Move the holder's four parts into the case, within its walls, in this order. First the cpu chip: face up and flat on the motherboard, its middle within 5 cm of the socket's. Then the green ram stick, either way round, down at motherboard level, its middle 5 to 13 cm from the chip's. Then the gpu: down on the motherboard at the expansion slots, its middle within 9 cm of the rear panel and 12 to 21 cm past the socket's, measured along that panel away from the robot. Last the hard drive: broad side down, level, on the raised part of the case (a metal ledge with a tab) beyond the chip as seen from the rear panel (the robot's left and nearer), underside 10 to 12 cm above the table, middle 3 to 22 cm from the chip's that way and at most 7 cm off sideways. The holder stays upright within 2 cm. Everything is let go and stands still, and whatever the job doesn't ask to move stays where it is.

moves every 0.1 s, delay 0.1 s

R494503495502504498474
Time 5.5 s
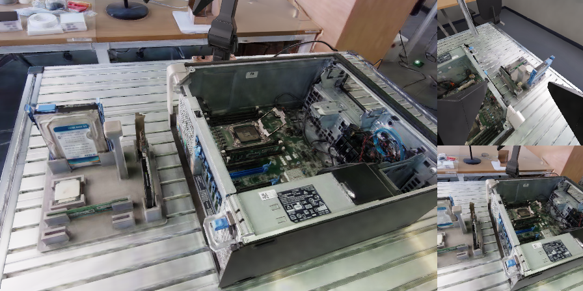C546 R487544368474561425406502535086

R488506490503508495474
R477512481506516492488
R469518474508522490509
R461526471509527489500
R459532470509529490500
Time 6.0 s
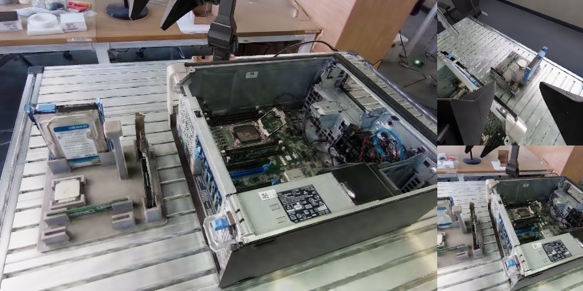C546 R477550359465571439418508557061

R459538472509530492500
R461541475509530494500
R466541480508527496500
R471540483507524498500
R480530489504517499500
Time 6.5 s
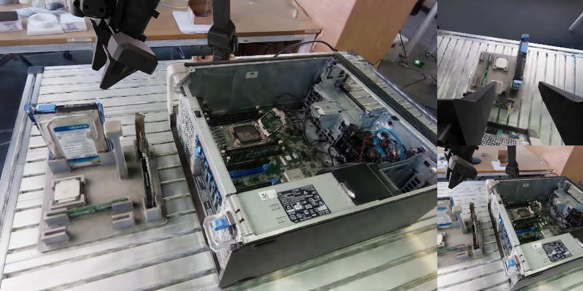C546 R457572346451584476459502591059

R486521493502511500500
R494509496501505500500
R498502498
hold
hold
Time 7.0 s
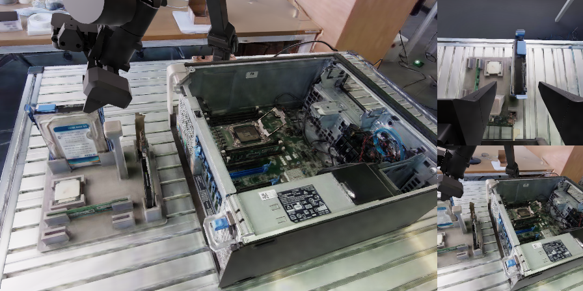C546 R454577344449584483469500595059

hold
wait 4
R497505500500500500485
R494510499500500500485
R490516498501501500495
R488518498500501500507
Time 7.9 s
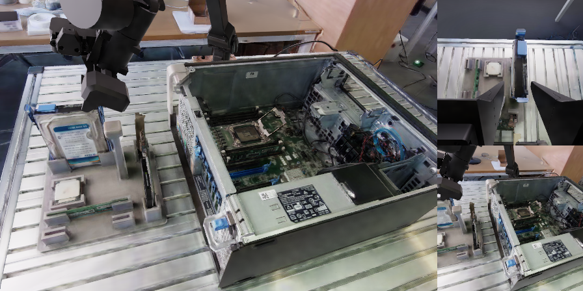C546 R452581343448584483470500595046

R488521498
R487520498
R490518498501501500500
R492514499
R495507500500501500460
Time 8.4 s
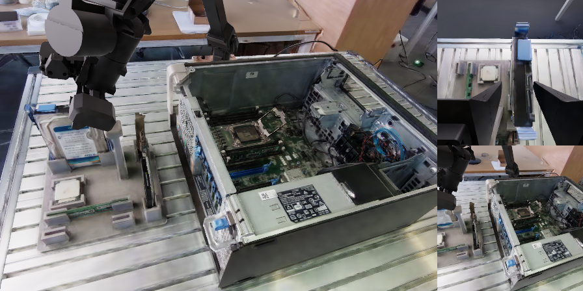C546 R446590342448584485471500596045

R498503500500500500460
R500501500500500500471
R500501500501500500481
R500501501501500499481
R500501501500500499481
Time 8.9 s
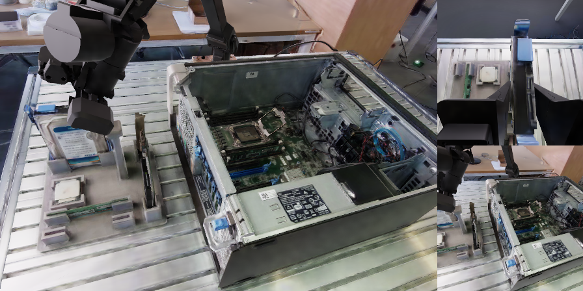C546 R446590342448584485471500596020

hold
hold
hold
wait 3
R501498501500502500490
R502495501500504500490
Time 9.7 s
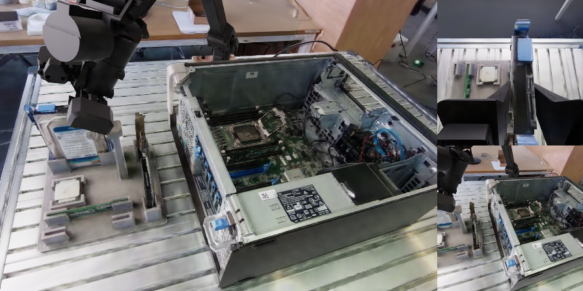C546 R446590342448584484471500596020

R503491502500505500490
R504486502499506500490
R503477502499504500490
R501469501
R500466506
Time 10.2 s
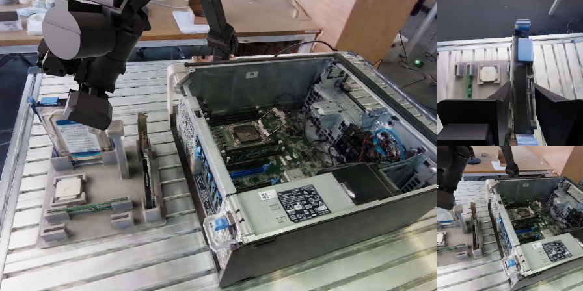C546 R447584344449585490479499598020

R500468512499501501490
R494478526499500500490
R489485537498498500490
R484498546499495501490
R482507550500493501490
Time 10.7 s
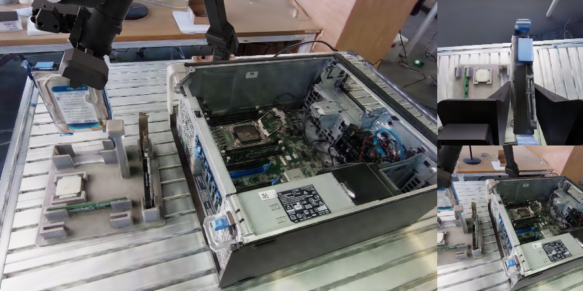C546 R444576358450586488476500597020

R486515549500491502490
R490520547500490502490
R496522534499492502490
R499522523499494502490
R500517510499497502490
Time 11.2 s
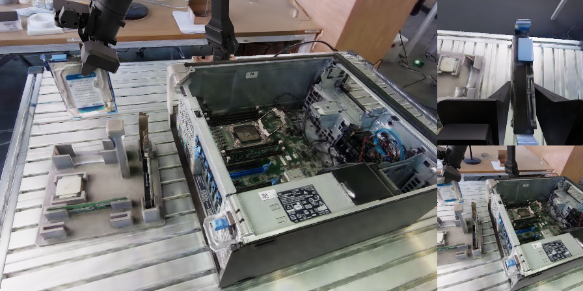C546 R440588379451585482464499593020

R499513503
R498506500
R499504499
R500502499
hold
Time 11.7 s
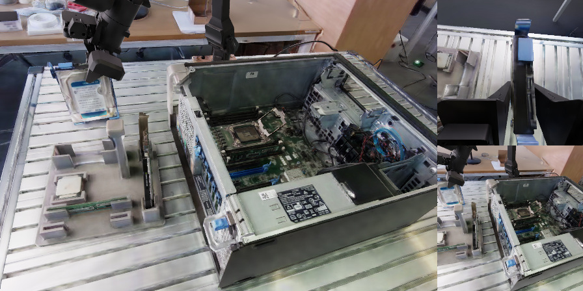C546 R440591380450584480462499592020

R500500499500500500536
R501501499500500500536
R500500500499500500533
R500499500499500500511
R500498499
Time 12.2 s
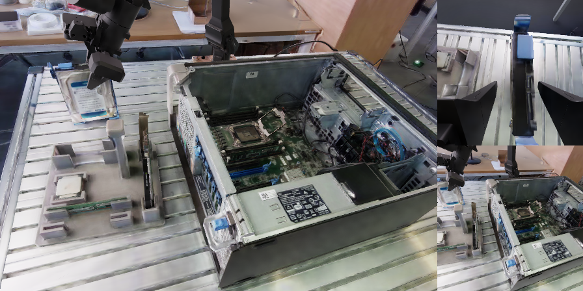C546 R440592379451585480462500593057

hold
hold
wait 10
R505492501
R509486504
R512474503500499500500
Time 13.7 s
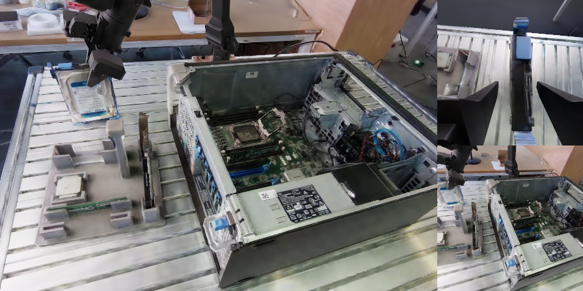C546 R441589380450584480462500592054

R514467502500498501500
R504463486501490501524
R494464472501483501524
R485477454502473499512
R481491445503468497500
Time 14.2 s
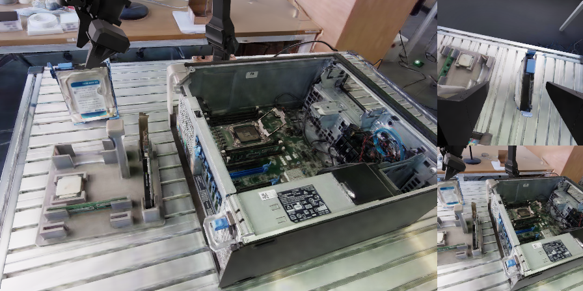C546 R442574373453584472447499585080

R485509446505464495500
R491520453506463493500
R501532465505462492500
R508538474504462493500
R507542477500464495500
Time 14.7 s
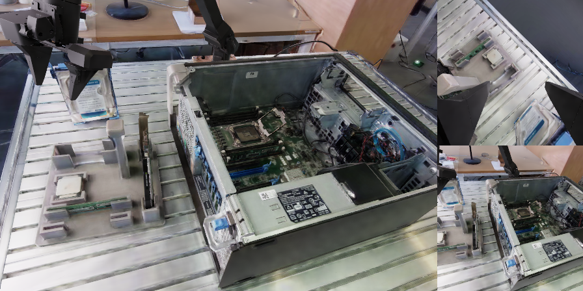C546 R438584350490591459405504531078

R503543475495466497500
R493538469490475501500
R485532465487484505500
R487522470489494505500
R493516477493498504500
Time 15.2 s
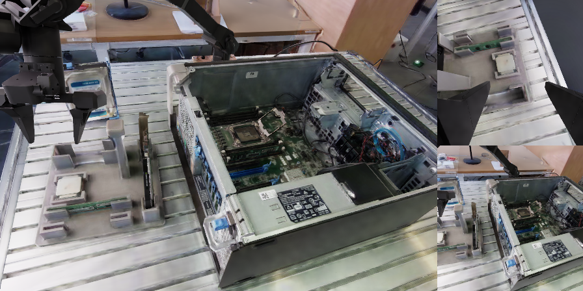C546 R435602336506583445400502493078

R498509488497500502500
R499503496
hold
hold
hold
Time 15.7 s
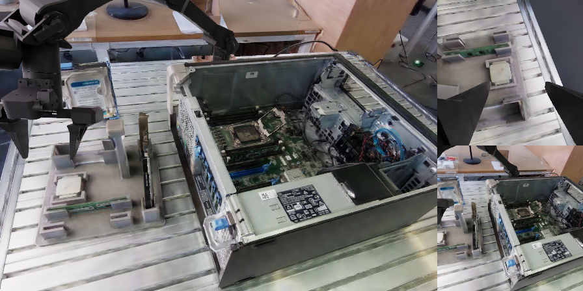C546 R435605333504582443400500493078

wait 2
R502506496500499500500
R505510493
R508515489501497500500
R509518488501497500500
R508518488501497500500
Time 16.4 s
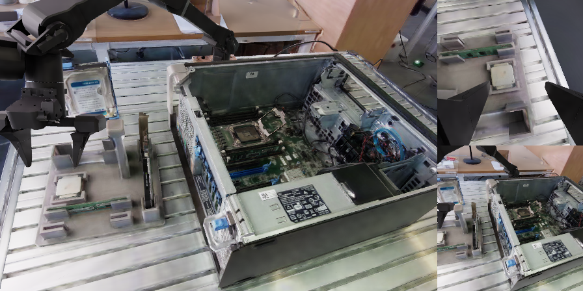C546 R437609329506582444400501491078

R508519488501497500500
R508515491501496500500
R509511494500496500500
R508508496500495500500
R508507497500495500500
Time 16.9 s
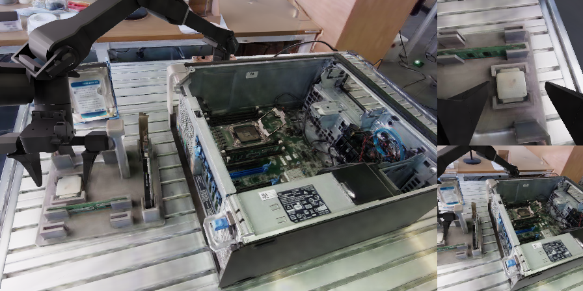C546 R441616326509583445401501485078

R507504498500495500495
R506504499500496500495
R503503499500497500492
R501503500500499500492
R501501500500500500495
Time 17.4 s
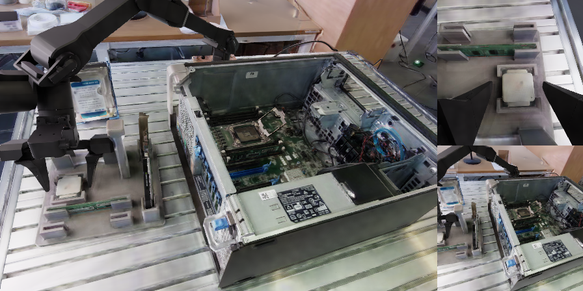C546 R443617325512583445402501479059

R501501500500500500492
R500500500500500500492
R501500500500500500492
R500500499500500500492
R500500500500500500492
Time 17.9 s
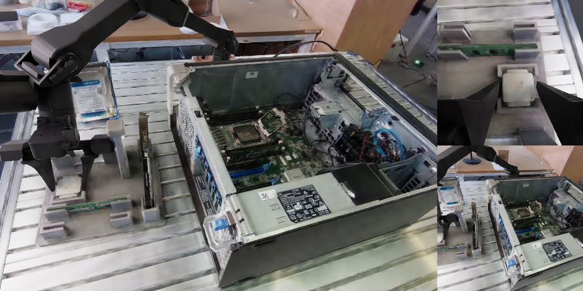C546 R443617325512583445402500479044

R500500500500500500492
R500500500500500500495
R500501500501500500495
R500500500500500500492
R499501500500500500495
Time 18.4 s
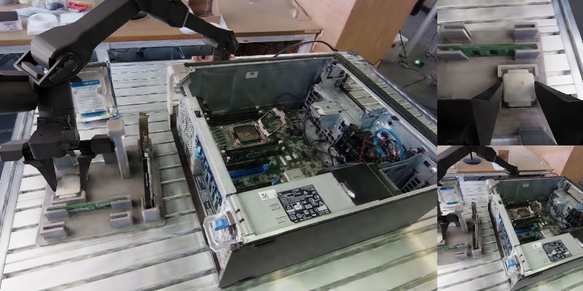C546 R443617325512583445402501479043

R500500500500500500495
R500500500500500500495
R500500500500500500506
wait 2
R500497500
R500492500
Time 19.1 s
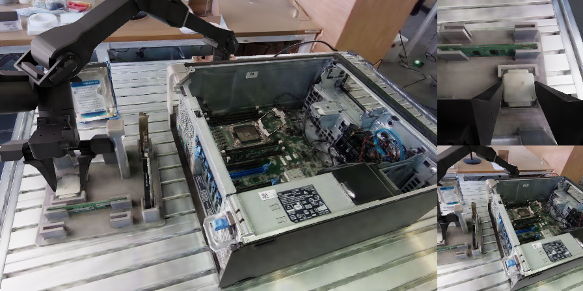C546 R443617325512583445402501479043

R500495500
R500497500
R496496500499503500500
R492495501500506500500
R486491501499510501500
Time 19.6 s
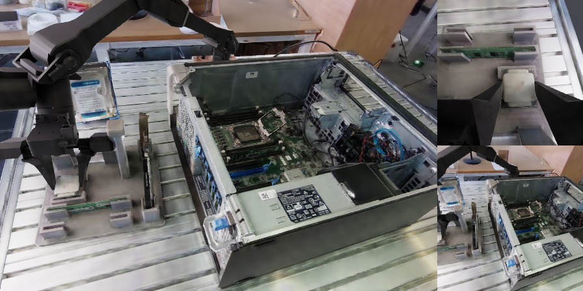C546 R442616325510583445402501482043

R481485501498512502500
R478473503496512503500
R477463504494512505500
R486454509495510505500
R493449513496509504500
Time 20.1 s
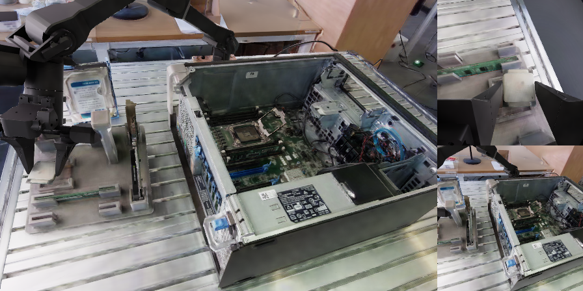C546 R432603327493580440400493502043

R514452518500505501500
R530456520502502498500
R546463521505498496500
R554468520506496495500
R557474520506496496500
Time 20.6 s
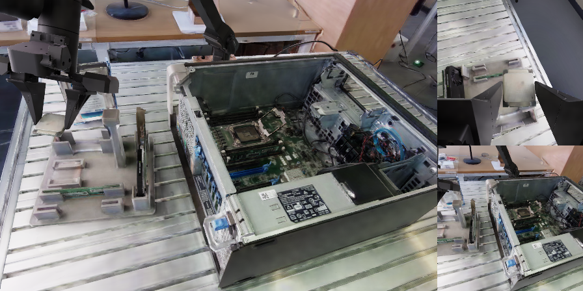C546 R448582336494583444400495503043

R559479518505495496500
R563482519505493497500
R566484519505492497500
R567487518504491498500
R566491517503491499500
